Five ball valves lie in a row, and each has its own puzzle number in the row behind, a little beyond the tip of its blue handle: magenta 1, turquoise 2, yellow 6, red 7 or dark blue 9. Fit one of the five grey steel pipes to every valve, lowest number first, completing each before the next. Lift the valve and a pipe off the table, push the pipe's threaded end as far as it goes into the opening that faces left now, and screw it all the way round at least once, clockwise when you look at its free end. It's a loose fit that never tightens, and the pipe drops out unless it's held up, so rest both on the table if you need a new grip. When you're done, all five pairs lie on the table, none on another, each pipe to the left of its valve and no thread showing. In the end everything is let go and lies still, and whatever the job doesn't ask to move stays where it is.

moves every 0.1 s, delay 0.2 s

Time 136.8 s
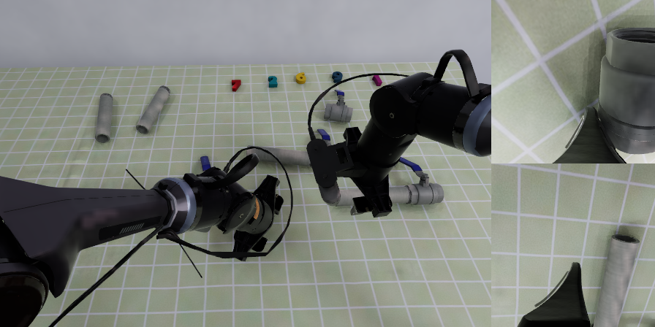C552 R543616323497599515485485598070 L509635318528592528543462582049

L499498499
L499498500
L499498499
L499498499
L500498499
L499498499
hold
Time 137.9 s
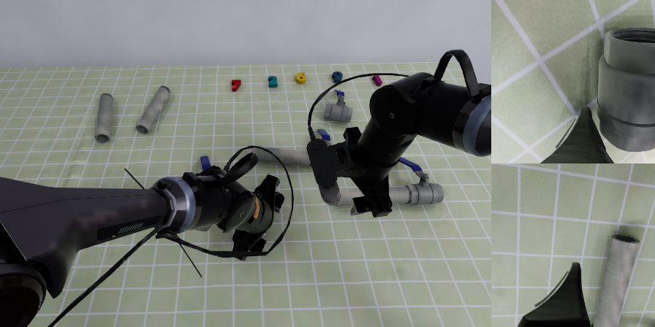C552 R543616323497599515485485598070 L508635318528592528543462582055

L499494499
L498488497
L492479496501501501500
L487472496501502502500
L476472507503507506500
L467475518505511509500
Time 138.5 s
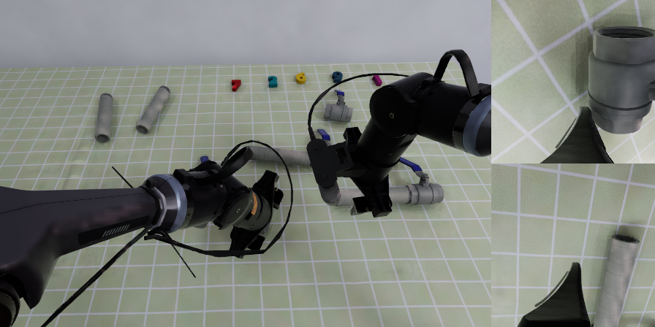C552 R543616323497599515485485598070 L507629318528591529544461581055

L458480536507517513500
L453484547508522517500
R496500499500502500500 L448486557508527519500
R493501498500504499500 L445490562507530521500
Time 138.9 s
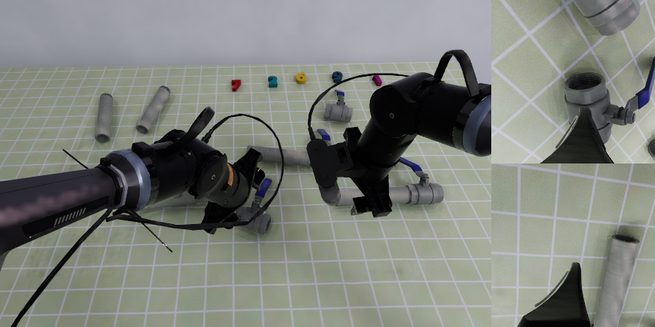C552 R543616323497599515485485598070 L496620326523592532558461571055

R480502495500509498500 L443494564505531522500
R469502494501514497500 L442495564504532522500
R457501491504520497495 L440497563503532522500
R450501490506525497495 L438500563501533521500
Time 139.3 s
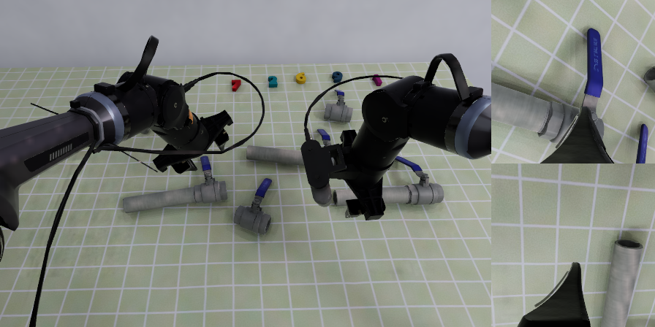C552 R540617322499599514491485599070 L478615348512593534585472544055

R445501489509528498492 L437505560500532520500
R444501488511529499494 L437509556499532520500
R448500489512527500493 L443515545498528518500
R453500490511525501495 L449518537497525516500
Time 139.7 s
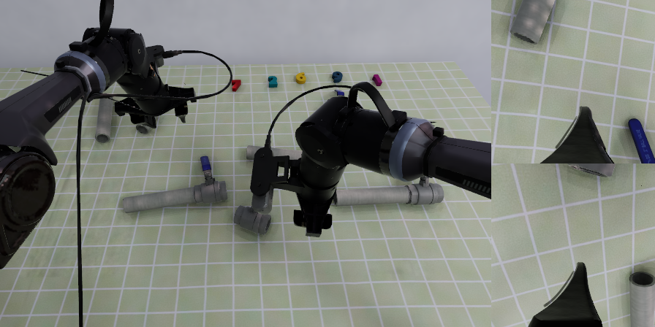C552 R523619317507598519517480596062 L457614370503594535599493509055

R467504496509519502495 L462522526497518511495
R478508500508513502500 L472525518497513508495
R489510504505507501500 L485523510498507504500
R494509506504503501500 L493519507499503502500
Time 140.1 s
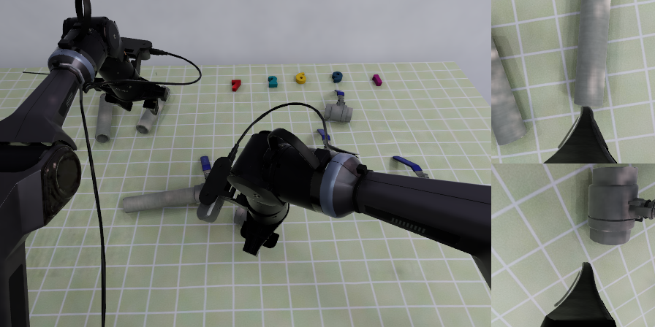C552 R509621313513596527540471587055 L442619382498594533598508482051

R495504506503501501500 L497512504
R495500505503499501500 L498506503
R496499504 L498503503
R496498504 L498503503
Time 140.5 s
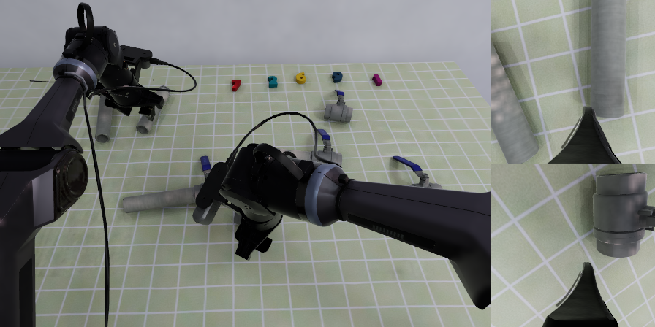C552 R508625313514595528544469584054 L439624384497595531597510477050

R496498503 L498503503
R496497503 L498503503
R496497502 L498502503
R497498502 L499502502
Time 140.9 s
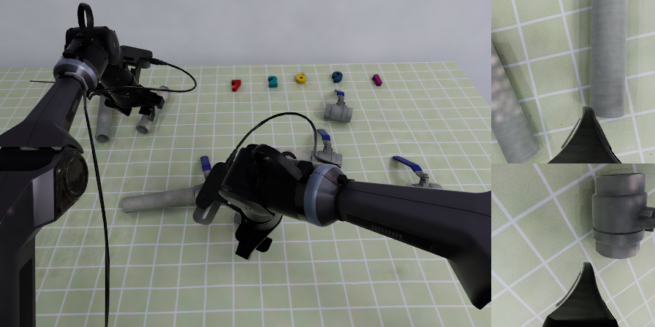C552 R508625314514595528544468584054 L439624384497595531597510477050

R498498501
R498498501
hold
hold
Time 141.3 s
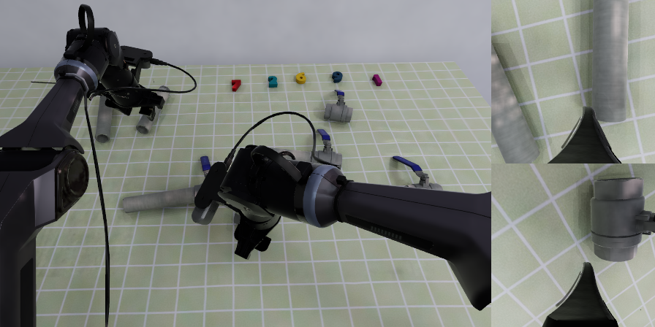C552 R507624314514594530543467584054 L439624385497595532597510478050

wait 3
R501505501 L500505501
R501510503500498500500 L499510503499500498500
R501517505500496500500 L499517505499500497500
R502524507499495500500 L498521507499501496500
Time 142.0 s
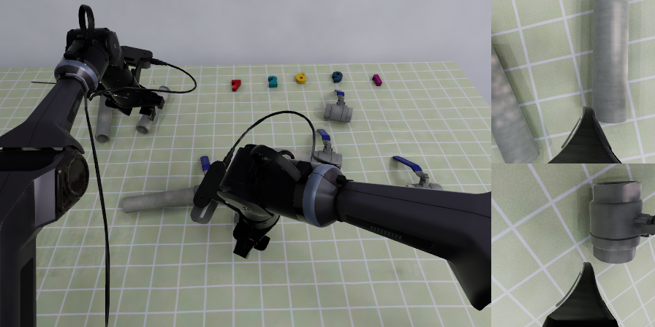C552 R507624314513594530543467584054 L439625385497595532597510478050

R505526508499496499500 L501521507500501495500
R506525508499497499500 L503519508501501496500
R506520506 L504513507501501497500
R506515504 L504508506
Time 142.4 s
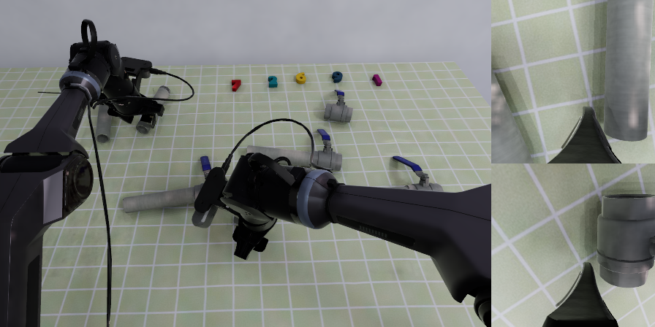C552 R506631317511595531540468586054 L438633386500595530597507479050

R506509502 L504502504
R506506501 L503499503
R506504500 L503497502
R506504500 L503497500
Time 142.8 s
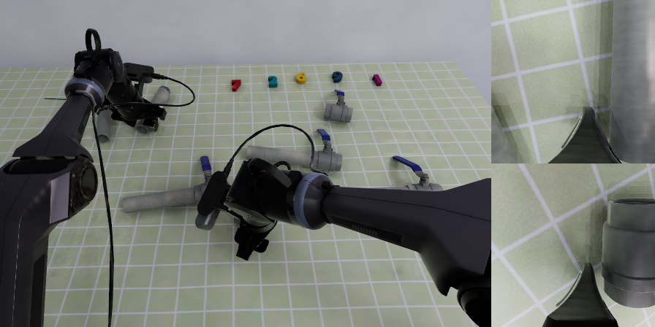C552 R506634318510595531540468586054 L438637388500595531597506479050

R506504500 L503498499
R506504500 L504498499
R505504500 L503498499
R503502500 L502499499
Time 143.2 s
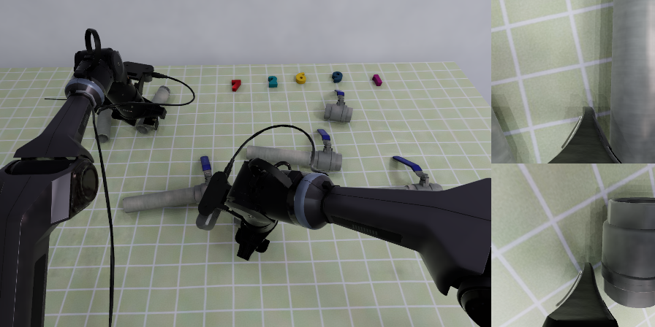C552 R507634318510595531539468586054 L438636388501595532597506478050

hold
hold
hold
R500500500500500499477 L500500499500500500471
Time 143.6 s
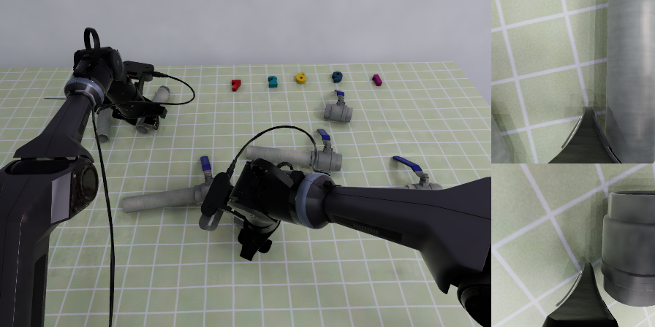C552 R508635318511595530539468586054 L438636388502595531597505478050

R500500500500500499477 L500500499500500500471
R500496500500500500489 L500494499500500500484
R499493499500500500489 L500487499501500500490
R499485498500500500489 L501474494501501500490
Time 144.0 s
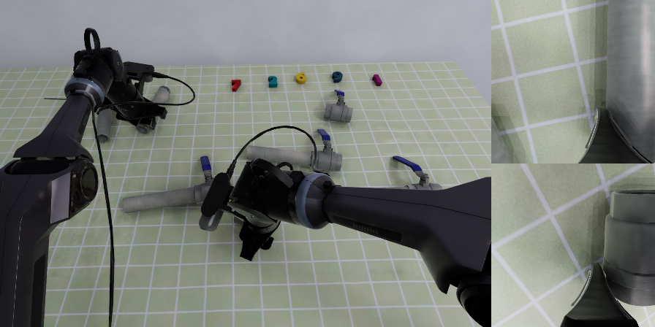C552 R508635318511595530539468586043 L438636388502595531597505478032

R498478497 L502462490501501499490
R500470496500498500490 L510454480500505497490
R501463495500496502490 L517449473500508494490
R505463496499492504490 L529451463499512490490
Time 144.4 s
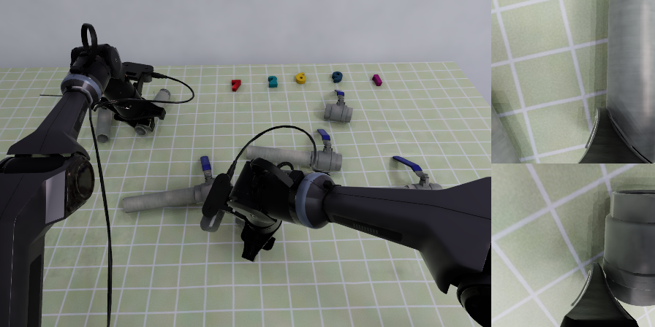C552 R509635317513595529537468587043 L439634384503597526597503476032

R510466498498489505490 L539456456498515487490
R520476498497485505490 L549464446497518484490
R526484498497482504490 L557470438496519482490
R529488499498479505490 L564474432495519480490
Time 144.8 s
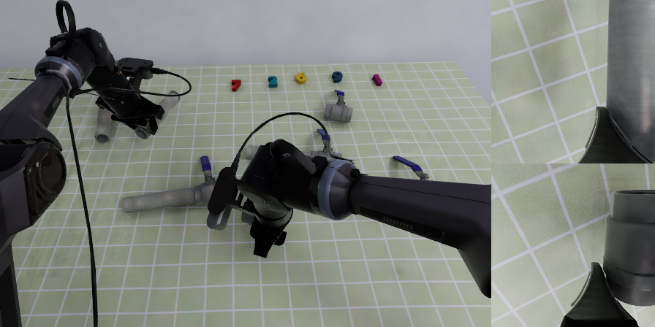C552 R513627315511596526529471591043 L447623369517597517593490465032

R529489499499477507490 L568477429495519479490
R529488500501476508490 L569480429496517478490
R529488500503476509490 L568483429496515478490
R529488500505477508490 L566487430497512479490
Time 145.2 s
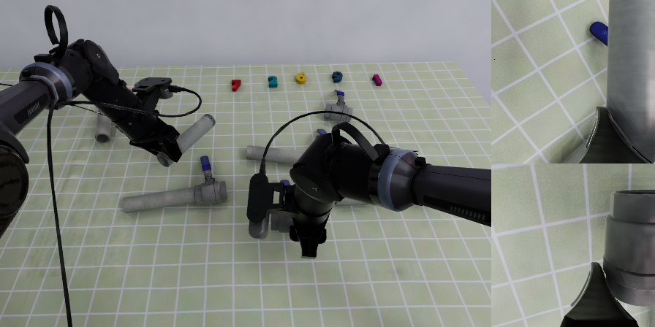C552 R526627314504598521507479597043 L466618344539592501580466450032

R529488500507478508490 L564490431497510479490
R529489501509479507490 L560494431496508481490
R528489501510480506490 L557497431496507482490
R525489502511483505490 L551501430495505484490
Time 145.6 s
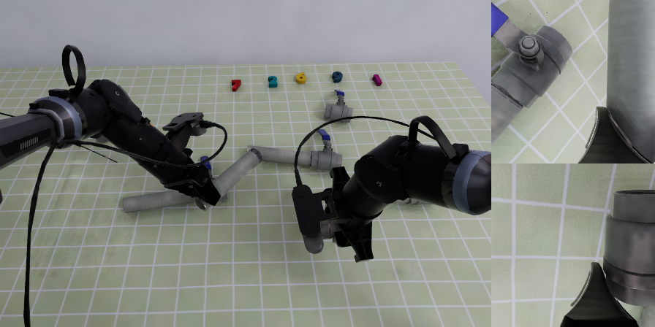C552 R540627312492597521480478595043 L489617316559580485562444445032

R522490503512485504490 L546504431494503486490
R515491503511488504490 L536507438494502490490
R510492503510491503490 L529508445495501493490
R500494503508495503490 L524507462497501495490
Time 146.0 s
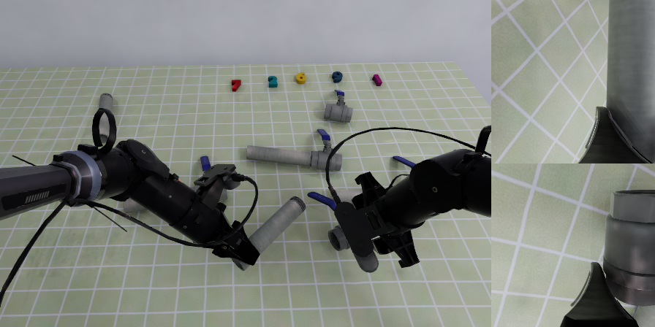C552 R549627310485596525464471589043 L502620294567571476552433448032

R493495502507498503490 L522507476498500496490
R490495503505500503490 L519503491500500496490
R489494503504501504490 L516502499500500497490
R490492504504501503490 L511500500
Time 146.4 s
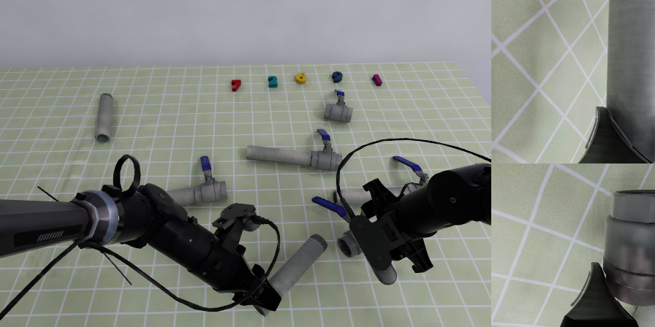C552 R552628309483595528457467584043 L509625282569568473551429451032

R492492505504502503490 L508496500501502497490
R493492505503502503490 L507493500501502497490
R494492505503502503490 L506493500501502497490
R494492505503501503490 L506493501501502497490
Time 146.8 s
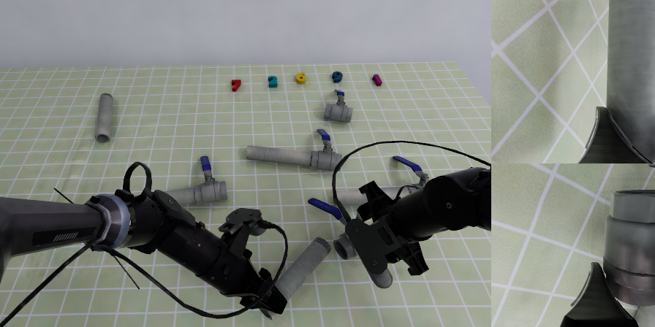C552 R550628309483594529457467584043 L511627281568568473552429452032

R495492505503501503490 L506492501501502496490
R495492505503501502490 L505493500501502497490
R496493504503501502490 L504495498
R497495503 L502497498
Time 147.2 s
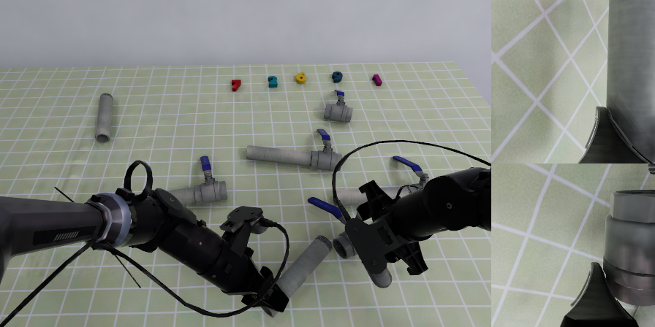C552 R550628309482594529458466584043 L511626282569568474551429451032

R498497503 L501497499
R499498502
R499499501
hold
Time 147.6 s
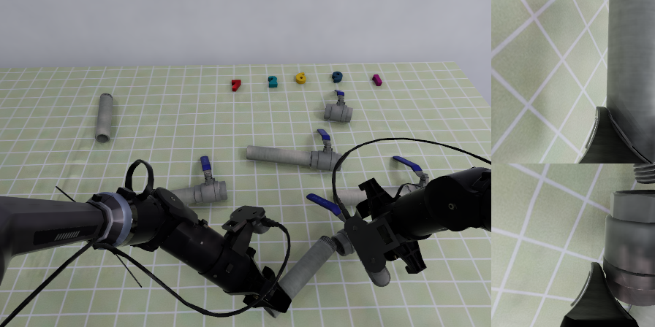C552 R549627310481593531459464583043 L512625281570566473549428450032

hold
L504500501
L507499502
L509500501
L509501501
L508502500
L507501501
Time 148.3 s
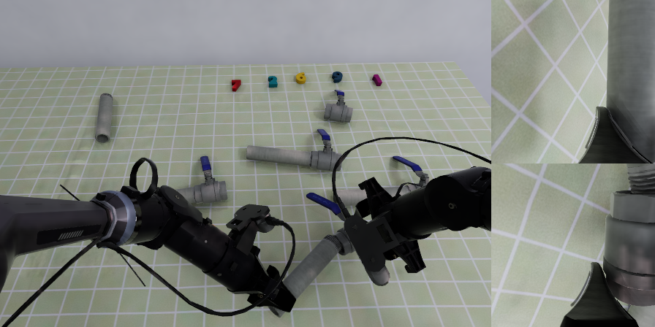C552 R549627310481593532459463583043 L514625281570566472548428450032

L507501499
L507502498
L507502495
L507501493
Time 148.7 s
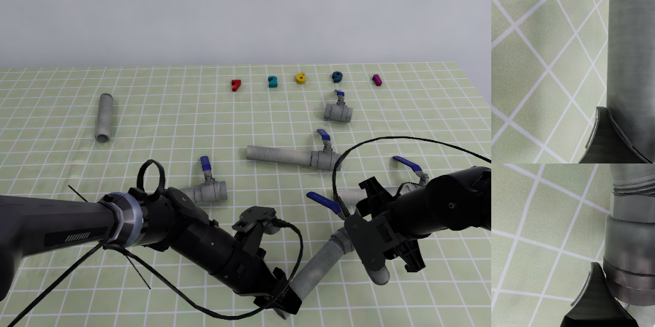C552 R549626310481593532459463583043 L516625281570566472549428451032

L503501494500503500490
L500501496500506500490
L496500503500512500490
L493500508500518500490
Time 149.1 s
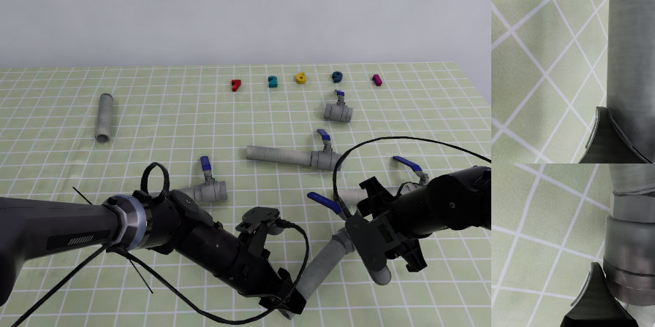C552 R549627310481593532458463583043 L517625281570566474550428451032

R499500501 L491499513500522500490
R498499501 L490499517500523500490
R498498501 L493498516500519500490
R497498502501501500490 L496497515500514499490
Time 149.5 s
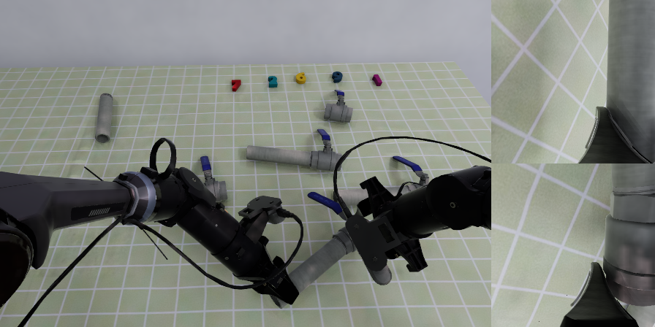C552 R550627310481593532459463583043 L515625285564566462541428443032

R497498502 L499498509500508499490
R497498501 L502499504501504499490
R497498501 L503499501
R497498502 L504499500
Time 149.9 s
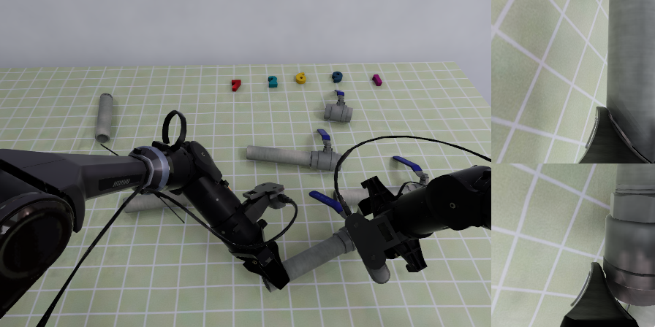C552 R550627310482593532461463584043 L512625289558566452532428439032

R497498501 L504499500
R497498501 L504499500
R497499501 L504499500
R498499501 L504499500
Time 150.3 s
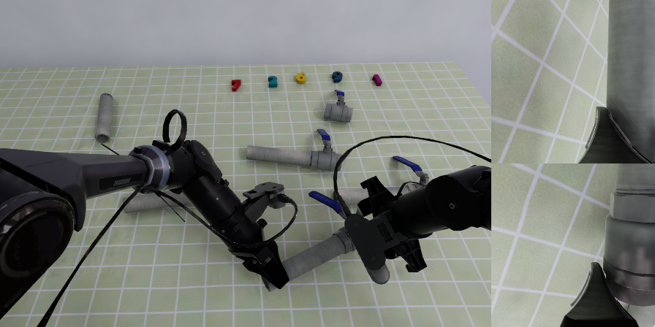C552 R550627310482593532460463584043 L512625289557566452532428439032

R498499501 L504499500
R498500501 L503501501503500500490
R498502501 L503502502505500501490
R498504501 L503506502510500503490
R498507501 L503509502515500506490
R498510500 L502513502521499509490
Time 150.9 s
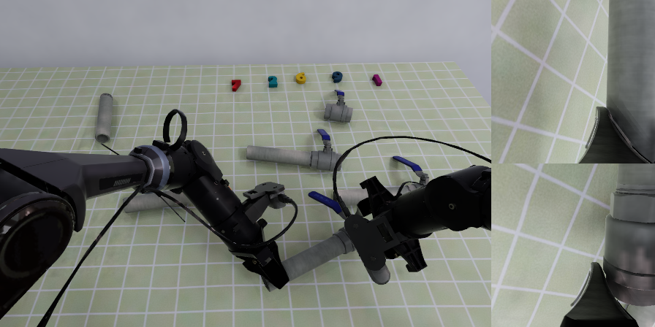C552 R550627310482593532459463583043 L512625289557567453532429437032

R498513500 L502514502525499510490
R498514500 L502515504529498512490
R498514499 L501516505532498513490
R498514499 L501514507535498514490
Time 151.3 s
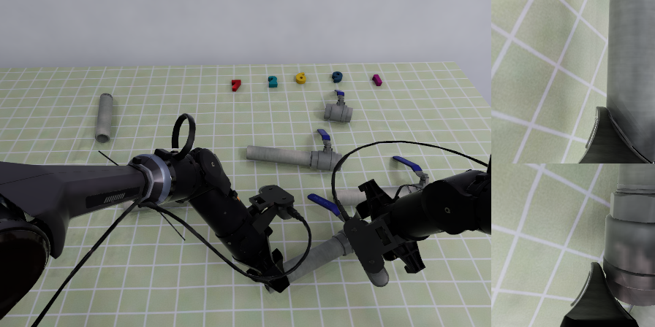C552 R550629310483593533458463583043 L512628290549581468538447424032

R499513500 L501513509537499515490
R499511501499502501490 L501510510537499514490
R499509502 L501508510537499513490
R500506502 L501505510534499511490
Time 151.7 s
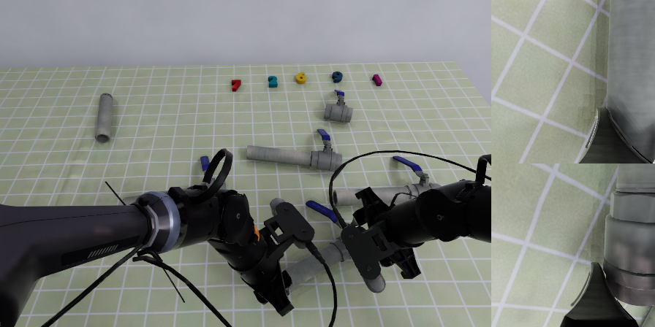C552 R549633310482593531457464583043 L512633289533594498544483412032

R500504502 L502503510532500510490
R501503502 L502501509528500507490
R502503500 L502501507523501506490
R504504499 L503501505516501503490
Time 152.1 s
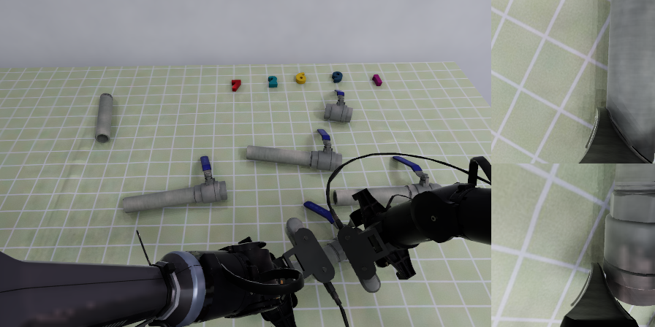C552 R548635310482593532458463583043 L511635290515594532544522413032

R504504498 L504501504511502501490
R504504498 L504500502502502499514
R504504498 L505498500495501497507
R504504498 L502496498483501495510
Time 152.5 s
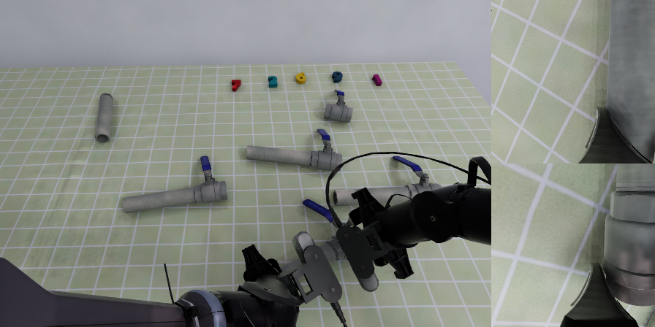C552 R548635311481593533459462583043 L510635291509588547542540418034

R503502498 L497496497473499494505
R502502498 L492499497463500492514
R502502498 L489500496457501491511
R502502498 L487503496455503489505
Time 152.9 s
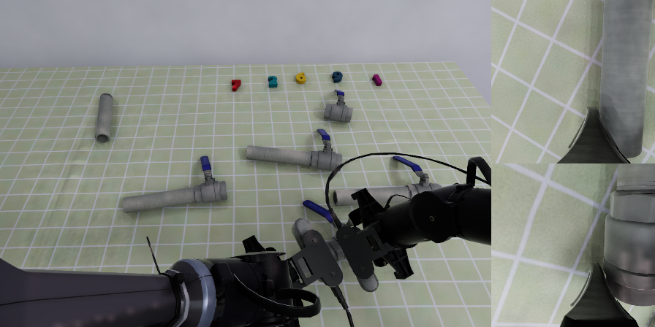C552 R548635311481593533459463583043 L511632290512595529543521412048

R501502498 L487507495455504487500
R501502498 L489510496460503487495
R501501498 L491511498464502487495
R501501498 L492511499474501491488
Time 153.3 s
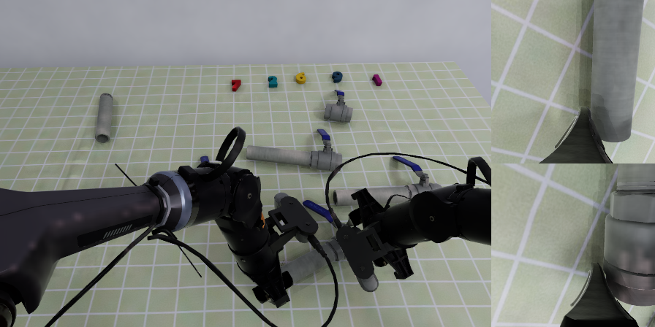C552 R548635311481593533459463583043 L509631289527594479539470413054

R501501498 L493511499482500495490
R501501498 L492510499490499499492
R501501498 L492510499495498502500
R500501498 L492511499497498504500
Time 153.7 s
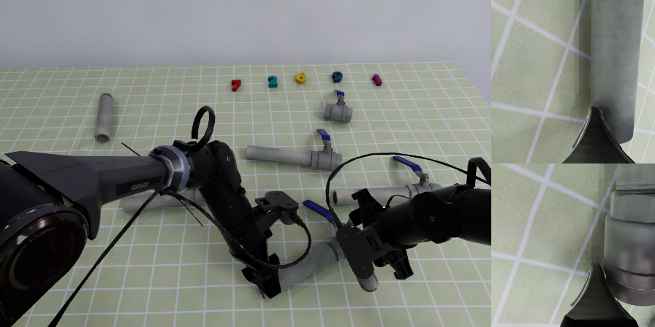C552 R548635310481593533460462584043 L509631289538580453531442425041

R500501498 L491511500498497504500
R500501498 L491511500498497504500
L491511500498497504500
L493510499503498506484
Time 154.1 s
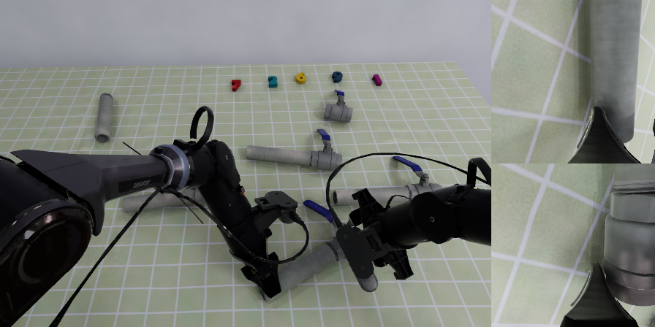C552 R548635310481593533460462584043 L509631289538579452530440426038

L495507500508497508484
L498503503520497512492
L501502504531498516495
L503501505541498521500
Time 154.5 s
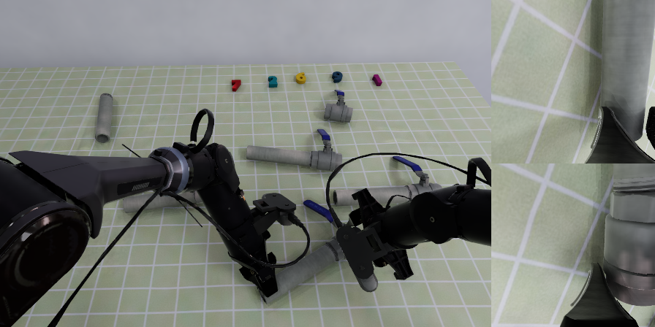C552 R548635310481593533460462584043 L508632288536582455535444425028

L503501507548498523500
L502503508552497524500
R500501499 L500504510553497523500
L499505511550497521500
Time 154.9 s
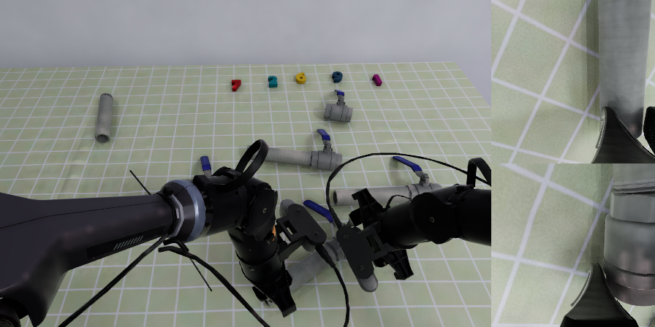C552 R548635310481593533460462584043 L510631287513599494543489411024

R500501499 L497505512545498519500
R500501499 L497505511534498514500
L496505509524498511500
L496504506509499504515
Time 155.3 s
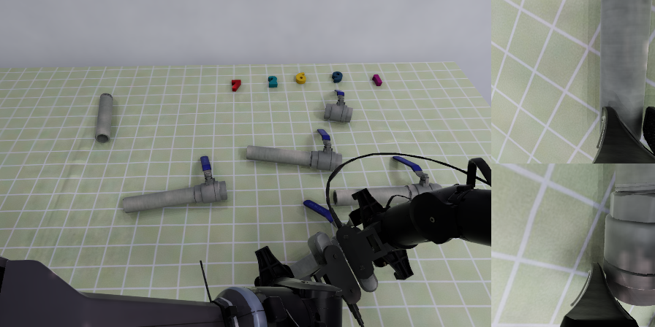C552 R548635310481593533460462584043 L511632287490589545540545420023

L496504504498500499515
L497502502483501491516
L499500500472502485509
L499498499462503479514
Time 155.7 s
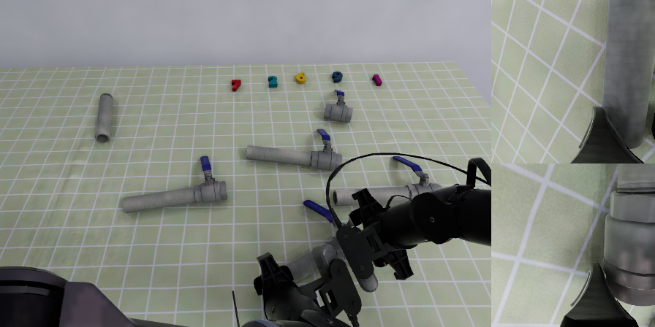C552 R548635310481593533460462584043 L509633289485583553538555425039

L499498498456504475511
L499498498453505472505
L502497499453504470500
L506495501457504472494
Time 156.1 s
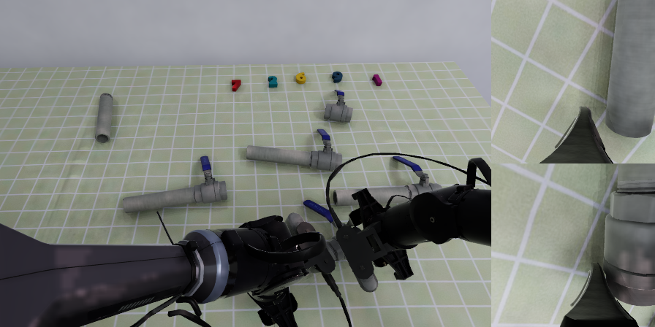C552 R548635310481593533460462584043 L506634288502599511546509411055

L505497498460504476494
L504498497471503482488
L503499497479502487491
L502499499489502493495
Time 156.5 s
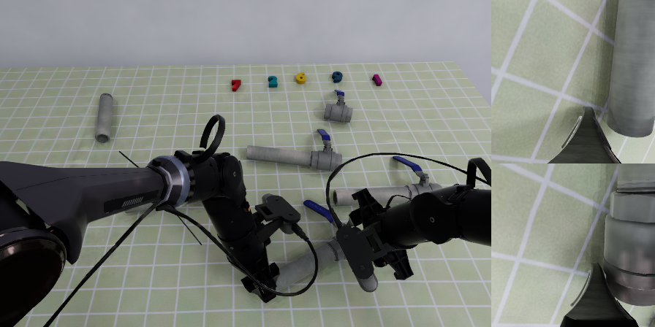C552 R548635310481593533460462584043 L506634289530588463539453421048

L501499501496501497500
L501498501
L500499502
L500499502
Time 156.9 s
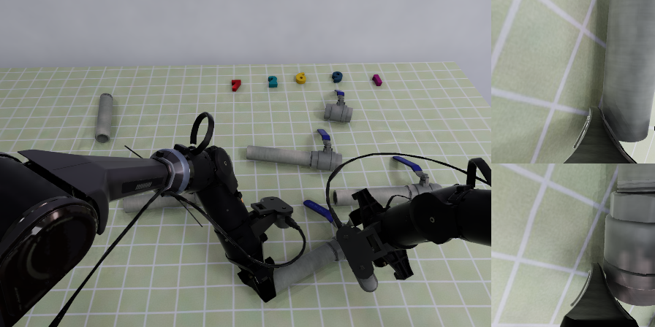C552 R548635310481593533460462584043 L507634288536579451534440428041

L500499502
L500499502
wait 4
L501499500504500502482
L502498501509500504482
L504497503521499510491
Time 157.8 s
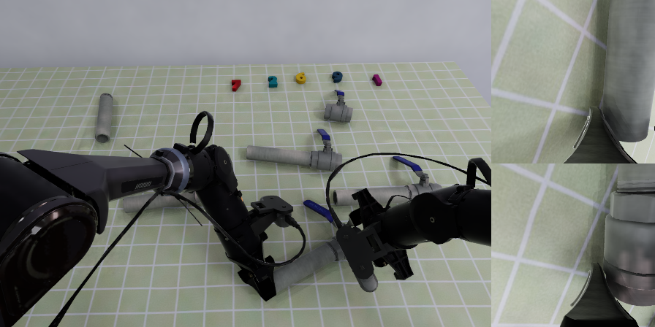C552 R548635310481593533460462584043 L507634288536579451534440427036

L506496504531498514492
L507496505541497518492
L508496505547497520490
L508496506551497521490
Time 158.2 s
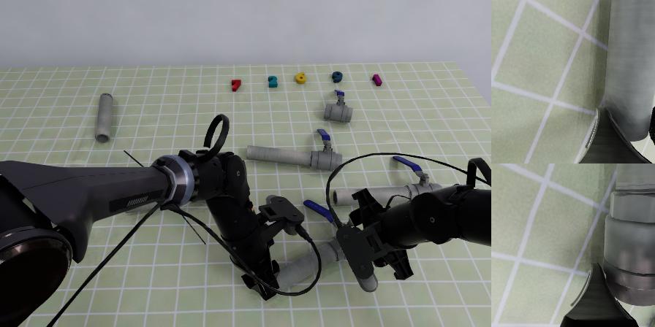C552 R548635310482593533460462584043 L507634288525592470540462416032

L507496505553498521490
L507497506550499518490
L506496506546500516490
L506496506534501511490
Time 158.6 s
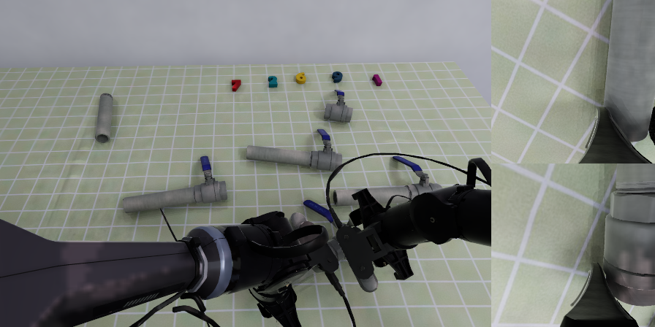C552 R548635310482593533460462584043 L507634288496597522544522413032

L507497506525501507490
L507496504509502500514
L508496502499502495507
L507496501484503489510
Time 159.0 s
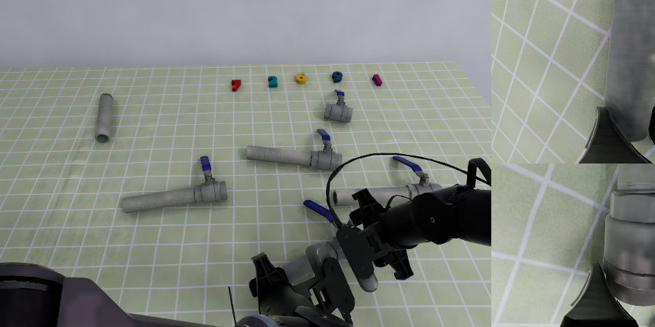C552 R548635310482593533460462584043 L507634289482582554538557427034

L505497500473503483505
L502498498462504478514
L501498497456504474511
L501499496453505472505
